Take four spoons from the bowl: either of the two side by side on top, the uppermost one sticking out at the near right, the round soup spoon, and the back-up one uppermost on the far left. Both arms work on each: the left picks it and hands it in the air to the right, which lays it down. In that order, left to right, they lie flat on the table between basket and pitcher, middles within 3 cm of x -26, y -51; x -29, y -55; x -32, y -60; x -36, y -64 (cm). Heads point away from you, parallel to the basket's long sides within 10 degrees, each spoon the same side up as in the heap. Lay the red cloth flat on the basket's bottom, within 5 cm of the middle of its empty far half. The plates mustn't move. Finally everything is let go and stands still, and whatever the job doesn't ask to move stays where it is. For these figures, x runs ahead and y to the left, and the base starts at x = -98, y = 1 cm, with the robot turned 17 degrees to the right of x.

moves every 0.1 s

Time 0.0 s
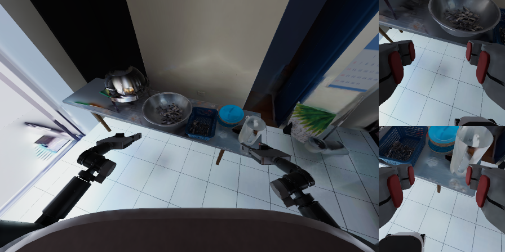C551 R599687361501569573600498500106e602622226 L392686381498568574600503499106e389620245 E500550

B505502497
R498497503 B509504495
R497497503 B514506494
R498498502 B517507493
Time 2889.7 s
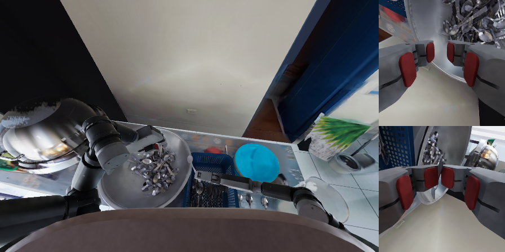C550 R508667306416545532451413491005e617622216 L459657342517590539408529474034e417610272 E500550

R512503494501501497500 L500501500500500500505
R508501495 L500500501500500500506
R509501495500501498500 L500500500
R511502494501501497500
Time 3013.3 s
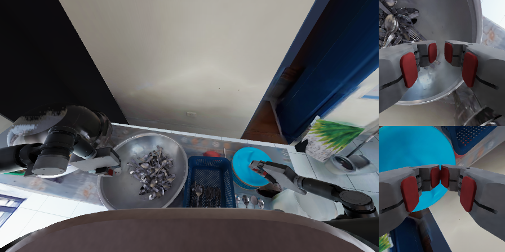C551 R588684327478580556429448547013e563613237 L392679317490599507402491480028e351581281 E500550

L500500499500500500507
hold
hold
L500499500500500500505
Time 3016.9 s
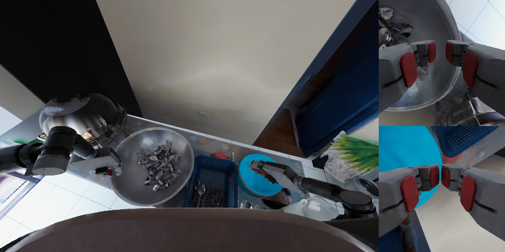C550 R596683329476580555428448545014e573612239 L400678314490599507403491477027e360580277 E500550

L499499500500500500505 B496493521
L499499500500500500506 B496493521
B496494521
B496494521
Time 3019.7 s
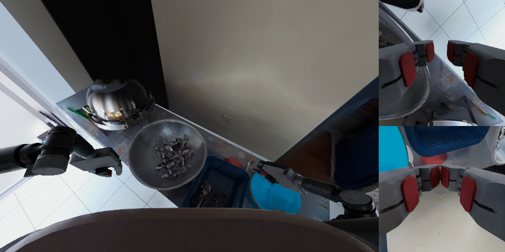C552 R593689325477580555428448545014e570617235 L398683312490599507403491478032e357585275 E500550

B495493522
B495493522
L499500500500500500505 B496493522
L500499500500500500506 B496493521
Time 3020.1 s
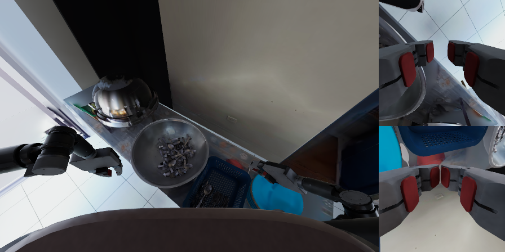C551 R591683323477580555428448545013e568612233 L396678310490599507403491479031e355579273 E500550

B496493521
B496494521
L500500500500500500509 B496494521
B496494521
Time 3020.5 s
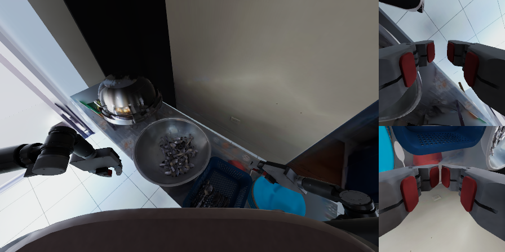C551 R591683323477580555428448546015e568612233 L396678310490599507403491479027e355580273 E500550

B496493521
L500499499500500500508 B496493521
B495493521
B495494521
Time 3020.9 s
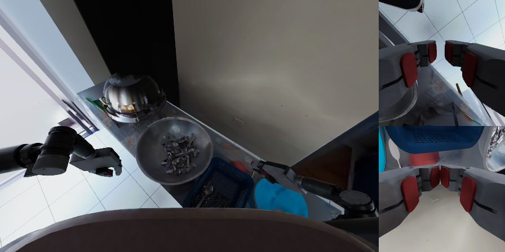C550 R589686324477580555428448546014e566614234 L394680312490599507403491479027e353582275 E500550

L500500500500500500506 B495494522
B496494522
B496493521
B496493521
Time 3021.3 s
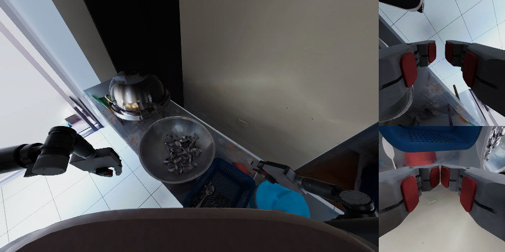C550 R590686323477580556428448546014e565614234 L394680313490599507402491480024e353582276 E500550

L499500500500500500507 B496493521
B496493521
B496494521
L500499500500500500507 B495494521
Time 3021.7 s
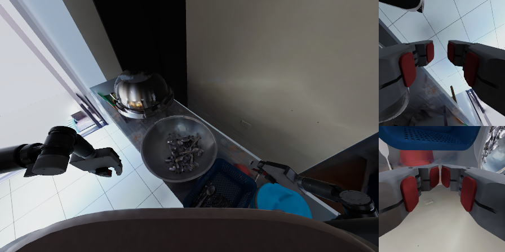C550 R589686324477580555428448546015e566614234 L394680312490599507403491479033e353582275 E500550

B495494521
B495494521
L500500500500500500505 B496493521
L500499500500500500506 B496493521
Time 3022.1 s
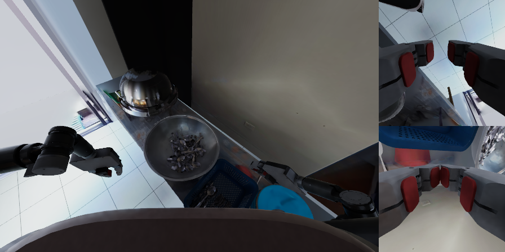C551 R592688323477580555428448545013e569616233 L396682310490599507403491478032e355584273 E500550

B496493522
B496493522
L500500500500500500507 B496494521
B496494521
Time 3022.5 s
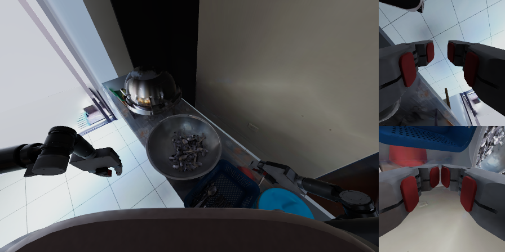C551 R592688323477580555428448545014e569616233 L396682310490599507403491478028e355584273 E500550

B496494521
L500499500500500500506 B496493521
L500499500500500500506 B496493521
B496493521
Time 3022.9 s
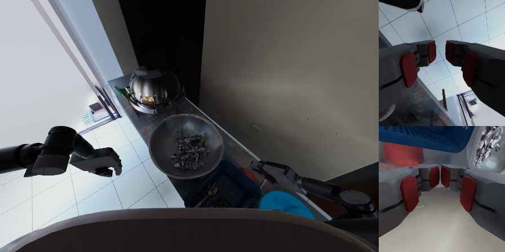C551 R591685324477580555428448546015e567614234 L395680312490599507403491479027e354581275 E500550

L500500500500500500505 B496493522
L500500500500500500505 B496493522
B497493521
B497493521
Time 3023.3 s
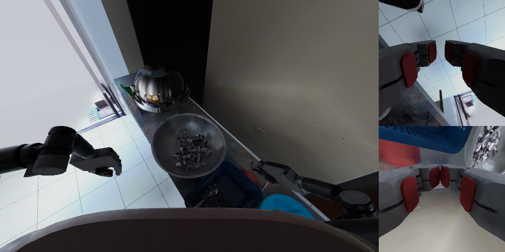C551 R592688323477580555428448545013e569616232 L396682309490599507403491478028e356584272 E500550

L500499500500499500508 B498495516
B498497510
B499498505
L500500500500500500506
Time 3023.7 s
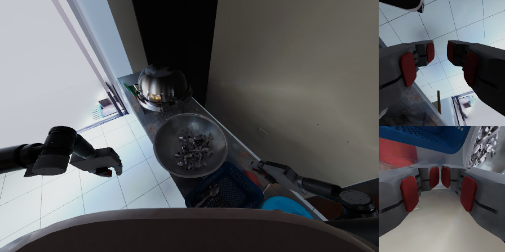C551 R592688322477580555428448545015e569616232 L397682309490599507403491478032e356584273 E500550

hold
hold
hold
L500499499500500500508
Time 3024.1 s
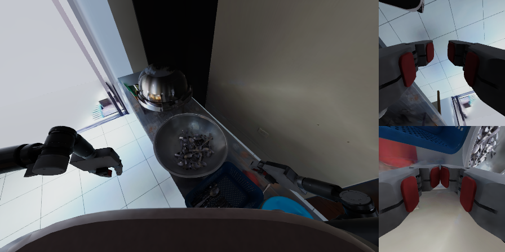C551 R592688322477580555428448545014e569616232 L397682309490599507403491478033e356584273 E500550

hold
hold
L500500500500500500507
hold
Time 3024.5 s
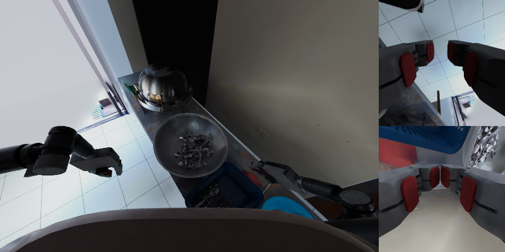C551 R592688322477580555428448545013e569616232 L397682309490599507403491478028e356584273 E500550

hold
L500499500500500500506
L499499500500500500505
hold
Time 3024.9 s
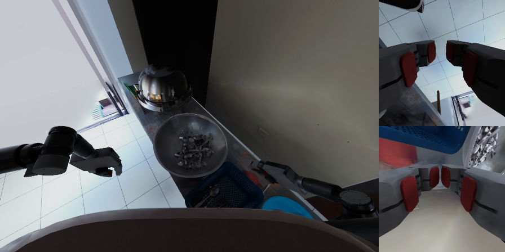C551 R592688322477580555428448545015e569616232 L397682309490599507403491478027e356584273 E500550

hold
L500500500500500500507
hold
hold
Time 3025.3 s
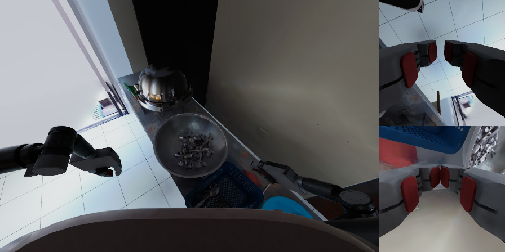C551 R592688322477580555428448545013e569616232 L397682309490599507403491478022e356584273 E500550

L500499500500500500508
hold
hold
L500500500500500500506
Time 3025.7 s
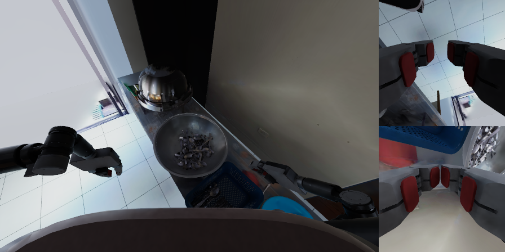C551 R592688322477580555428448545014e569616232 L397682309490599507403491478032e356584273 E500550

hold
hold
L500499500500500500505
L500499500500500500506
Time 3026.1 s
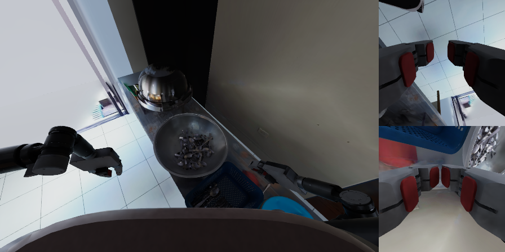C551 R592688322477580555428448545015e569616232 L397682309490599507403491478033e356584273 E500550

hold
hold
L499500500500500500509
hold
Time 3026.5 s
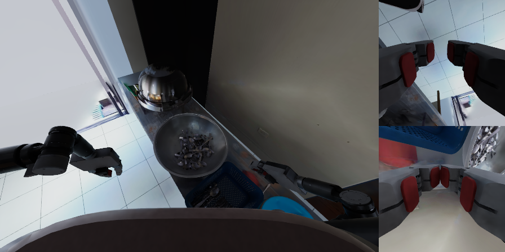C551 R592688322477580555428448545013e569616232 L397682309490599507403491478027e356584273 E500550

hold
L500499499500500500507
hold
hold
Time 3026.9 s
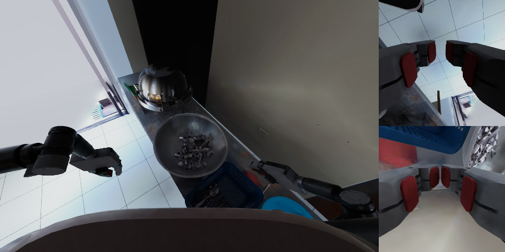C551 R592688322477580555428448545014e569616232 L397682309490599507403491478027e356584273 E500550

L500500500500500500505
L500500500500500500506
hold
hold
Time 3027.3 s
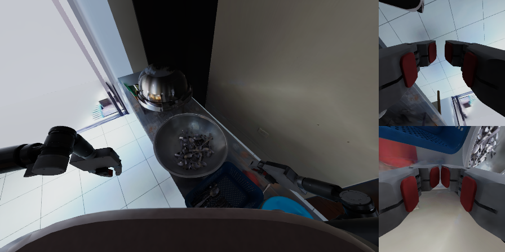C551 R592688322477580555428448545015e569616232 L397682309490599507403491478028e356584273 E500550

L500499500500500500509
hold
hold
L500500500500500500506
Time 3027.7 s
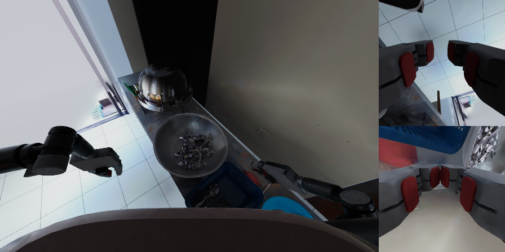C551 R592688322477580555428448545013e569616232 L397682309490599507403491478033e356584273 E500550

hold
hold
L500499500500500500505
L500499500500500500507
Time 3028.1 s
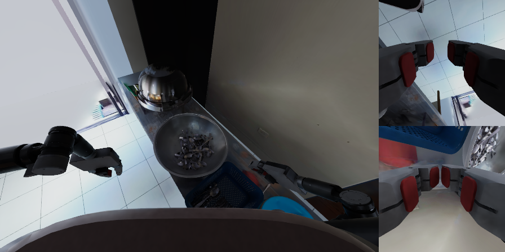C551 R592688322477580555428448545015e569616232 L397682309490599507403491478031e356584273 E500550

hold
hold
L500500500500500500509
hold
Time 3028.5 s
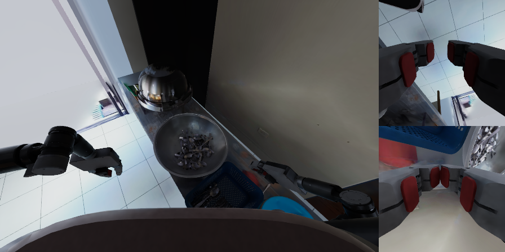C551 R592688322477580555428448545014e569616232 L397682309490599507403491478028e356584273 E500550

hold
L499499500500500500507
hold
hold
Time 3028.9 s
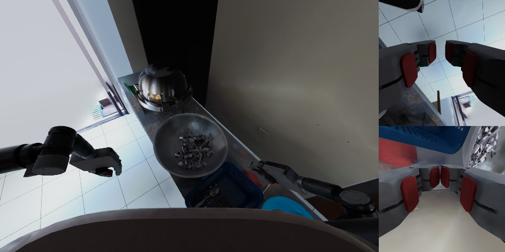C551 R592688322477580555428448545013e569616232 L397682309490599507403491478028e356584273 E500550

L500500500500500500506
hold
hold
hold
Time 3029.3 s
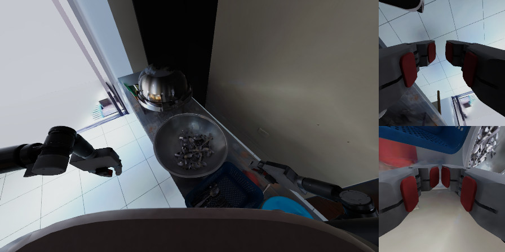C551 R592688322477580555428448545015e569616232 L397682309490599507403491478029e356584273 E500550

L500499500500500500507
hold
hold
L500500500500500500508
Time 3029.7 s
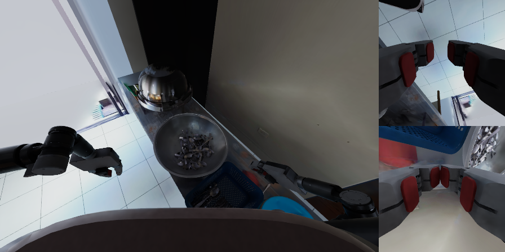C551 R592688322477580555428448545013e569616232 L397682309490599507403491478033e356584273 E500550

hold
hold
L500499499500500500506
L500499500500500500505
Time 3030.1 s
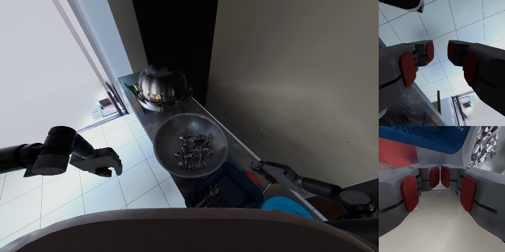C551 R592688322477580555428448545014e569616232 L397682309490599507403491479031e356584273 E500550

hold
hold
L500500499500500500508
hold
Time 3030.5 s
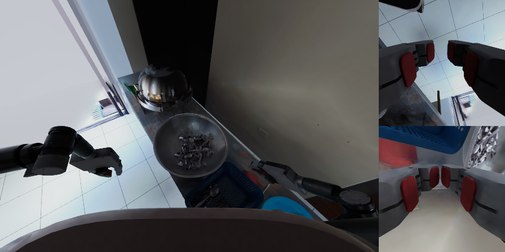C551 R592688322477580555428448545015e569616232 L397682309490599507403491479028e356584273 E500550

hold
L500499500500500500506
L500499500500500500505
hold
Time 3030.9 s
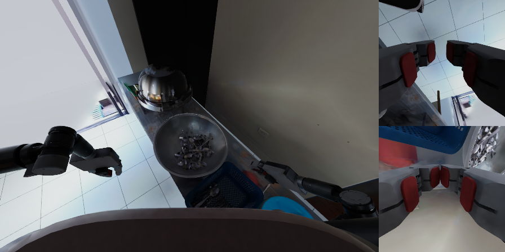C551 R592688322477580555428448545013e569616232 L397682309490599507403491479026e356584273 E500550

hold
L500500500500500500508
hold
hold
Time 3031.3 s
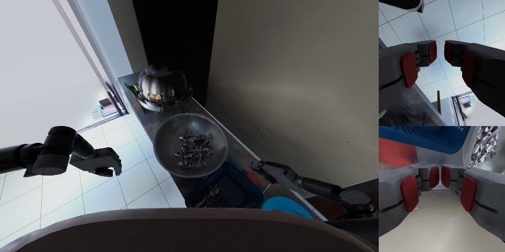C551 R592688322477580555428448545015e569616232 L397682309490599507403491479022e356584273 E500550

L500499500500500500508
hold
hold
L500500500500500500507
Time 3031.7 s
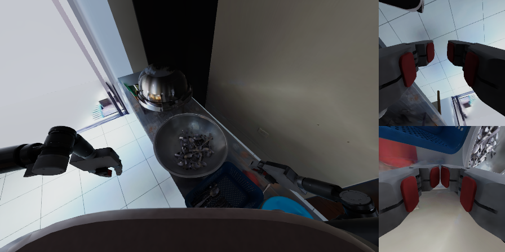C551 R592688322477580555428448545014e569616232 L397682309490599507403491479033e356584273 E500550

hold
hold
L500499500500500500505
L500500500500500500505
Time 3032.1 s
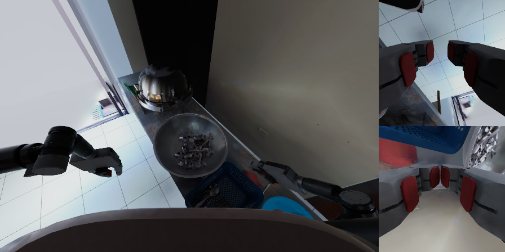C551 R592688322477580555428448545013e569616232 L397682309490599507403491479033e356584273 E500550

hold
hold
L500499500500500500508
hold
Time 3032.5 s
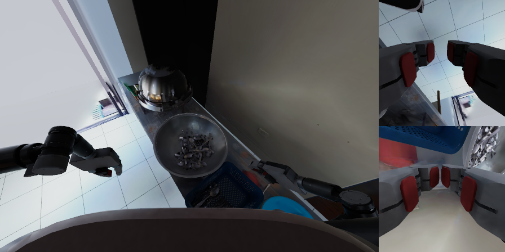C551 R592688322477580555428448545015e569616232 L397682309490599507403491479027e356584273 E500550

hold
L500500499500500500508
hold
hold
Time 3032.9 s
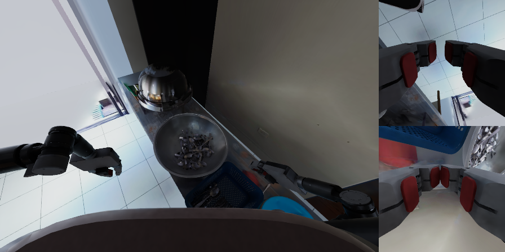C551 R592688322477580555428448545014e569616232 L397682309490599507403491479028e356584273 E500550

L500499500500500500507
hold
hold
L499500500500499500506
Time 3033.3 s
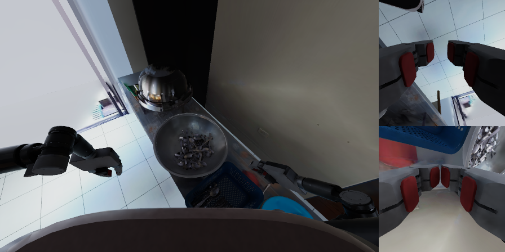C551 R592688322477580555428448545014e569616232 L397682309490599507403491478033e356584273 E500550

L499500500500499500505
hold
hold
L500499500500500500507
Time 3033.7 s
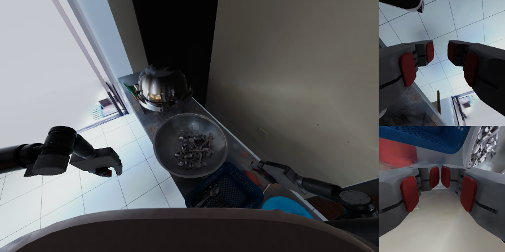C551 R592688322477580555428448545015e569616232 L397682309490599507403491478032e356584273 E500550

hold
hold
L500500500500500500507
L500500500500500500505
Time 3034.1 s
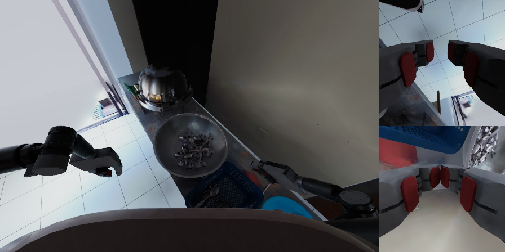C551 R592688322477580555428448545013e569616232 L397682309490599507403491478030e356584273 E500550

hold
hold
L500499500500500500507
hold
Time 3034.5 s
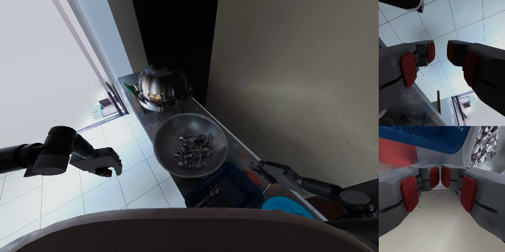C551 R592688322477580555428448545014e569616232 L397682309490599507403491478026e356584273 E500550

hold
L500500499500500500508
hold
hold
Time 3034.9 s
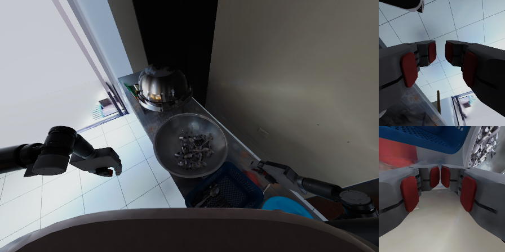C551 R592688322477580555428448545015e569616232 L397682309490599507403491478027e356584273 E500550

L500499500500500500506
R504504500497501501500 L500502500500500500505
R508508500495502502500 L500505500
R511508502495502501500 L500506500e505517494
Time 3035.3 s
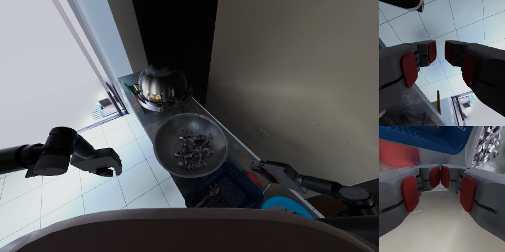C551 R593690322476582553429448548013e571617235 L397683309490599507403491478023e356585272 E500550

R510509502495501501500 L500507500500500500508e507521492
R510509502495501501500 L502507499
R509507502496501501500 L500505499
R509507502496502501500 L500505499500500500506e507516493
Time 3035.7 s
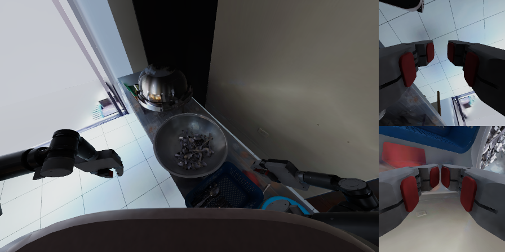C551 R598694322476585547432451554014e578619239 L397686309489599507403491478033e358591270 E500550

R509509501495502501500 L500506499e509521491
R510510501495502501500 L502507498
R510508500496501502500e515487506 L501505499e507500491
R505502500496501501500e510486503 L500501499499500500508e508500491
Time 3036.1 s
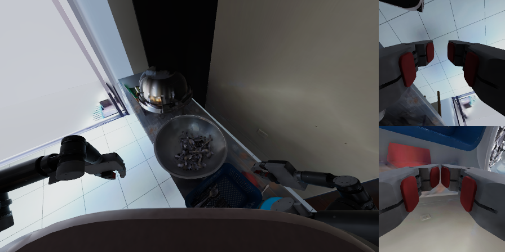C551 R602701324475587543435452559015e583618242 L397692313490599507403491479033e361597269 E500550

R506504502495502500500 L501503499
R505503500495501500500 L499502498
R506506500495501500500 L499504499500500500506
R506509500494502500500 L500505499500500500505e513495484
